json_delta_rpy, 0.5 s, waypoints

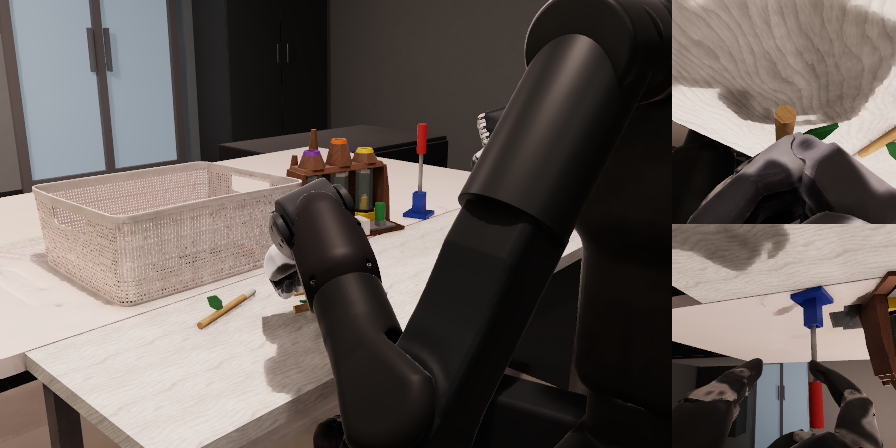R 419 -281 123, 74 -20 -65, 26 97 0, 34, tips 7 92 171, 8 147 180, -12 101 122, -23 102 122, -37 101 124. L 308 196 30, -24 -62 -74, 94 -34 -3, 8, tips 29 115 161, 30 150 165, 30 111 106, 50 114 101, 65 118 97. Camera -250 746 357, 69 -67 -28, -70 -72 0

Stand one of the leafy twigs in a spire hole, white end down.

{"right": {"grip": 0.44, "thumb": {"thumb_x": 0.0, "thumb_y": 0.5, "thumb_z": -0.1}, "index": {"index_x": 0.0, "index_y": -0.2, "index_z": 0.0}}, "left": {"position": {"x": 4.2, "y": 1.2, "z": 22.7}, "rotation": {"roll": 0.6, "pitch": -1.4, "yaw": 0.3}, "grip": 0.00, "thumb": {"thumb_x": 0.0, "thumb_y": -0.1, "thumb_z": 0.0}, "index": {"index_x": 0.0, "index_y": 0.1, "index_z": 0.0}}}
